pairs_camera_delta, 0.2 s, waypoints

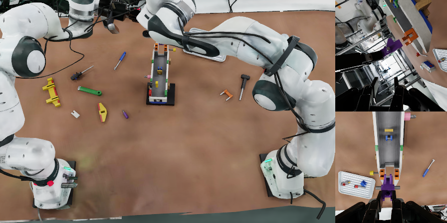R -29 -345 1123, 2 17 99, -100 -3 2, 22. L -77 -407 1141, 96 27 5, -3 -10 99, 35. Camera 1221, 0 -43 -90

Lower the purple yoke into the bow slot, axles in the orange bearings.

R: position x=-3 y=+3 z=+8 rotation rx=-0.5 ry=-0.6 rz=+0.2 grip=-22 | L: position x=+0 y=+0 z=+0 rotation rx=+0.6 ry=+0.0 rz=+0.3 grip=+1
